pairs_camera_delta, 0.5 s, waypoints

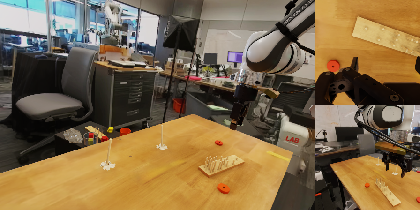R 304 87 686, -16 96 25, -62 10 -78, 88. Camera 401, 13 -95 -30

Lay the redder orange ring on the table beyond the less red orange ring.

position x=+2 y=+63 z=+158 rotation rx=+2.2 ry=+2.5 rz=-1.0
